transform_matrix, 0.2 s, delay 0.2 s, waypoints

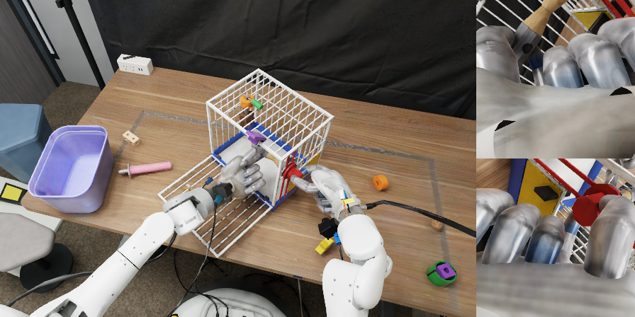R 518 -97 179, 27 86 -43, -72 48 50, 28, tips -46 -151 218, -50 -200 220, -19 -163 137, 1 -168 131, 22 -172 125. L 584 3 177, 54 -69 48, 41 -28 -87, 21, tips -40 146 213, -42 191 217, -11 152 137, 10 155 132, 31 158 127. Camera 35 -43 880, 58 12 -80, 21 -98 0
right matrix: -0.637 -0.720 0.275 0.518 -0.174 0.482 0.859 -0.097 -0.751 0.499 -0.433 0.179; gripper: 0.028; thumb: -0.046 -0.151 0.218; index: -0.050 -0.200 0.220; middle: -0.019 -0.163 0.137; ring: 0.001 -0.168 0.131; little: 0.022 -0.172 0.125
left matrix: -0.737 0.409 0.538 0.584 -0.663 -0.284 -0.692 0.003 -0.130 -0.867 0.480 0.177; gripper: 0.021; thumb: -0.040 0.146 0.213; index: -0.042 0.191 0.217; middle: -0.011 0.152 0.137; ring: 0.010 0.155 0.132; little: 0.031 0.158 0.127

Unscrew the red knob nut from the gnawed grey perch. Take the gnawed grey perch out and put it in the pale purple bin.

right matrix: -0.387 -0.825 0.412 0.514 -0.347 0.545 0.764 -0.095 -0.854 0.153 -0.497 0.176; gripper: 0.006
left matrix: -0.736 0.411 0.538 0.584 -0.665 -0.287 -0.690 0.003 -0.129 -0.865 0.485 0.178; gripper: 0.000
